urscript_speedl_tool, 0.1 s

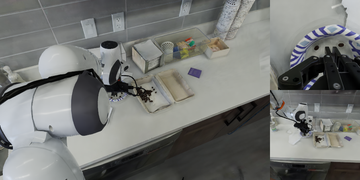R -110 794 561, -2 100 -1, -100 -2 -1, 10. Camera 998, 0 80 60, 100 0 0

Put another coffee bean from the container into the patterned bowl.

speedl(in_tool([0.000, 0.000, 0.000, 0.02, -0.03, -0.02]), a=5)
rq_move(195)
